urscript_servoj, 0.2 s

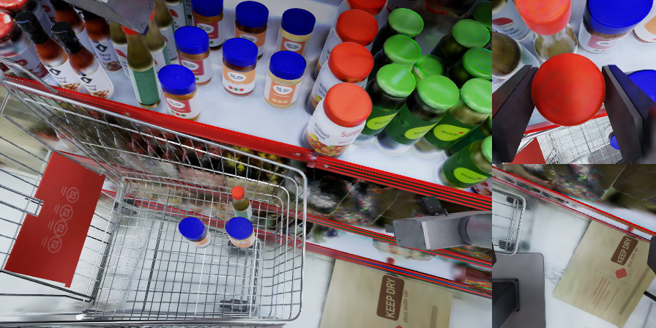R joints 127 -59 -89 -119 42 135 20, 372 -419 -58, 29 0 -96, -1 -100 0, 80. L joints -32 96 38 -46 -138 60 -6, 697 64 179, 38 -28 -88, -56 -83 2, 31. Camera 255 -39 562, 42 -11 -90, -13 -99 6
servoj([2.2239, -1.0289, -1.5569, -2.0832, 0.7338, 2.3538, 0.3512]) # right
rq_move(0) # right
servoj([-0.5586, 1.6735, 0.6547, -0.8044, -2.4147, 1.0481, -0.1102]) # left
rq_move(156) # left

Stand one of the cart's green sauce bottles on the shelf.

servoj([2.2234, -1.0327, -1.5611, -2.0853, 0.7315, 2.3555, 0.3540]) # right
servoj([-0.5534, 1.6646, 0.6654, -0.8378, -2.4081, 1.0169, -0.1221]) # left
rq_move(191) # left
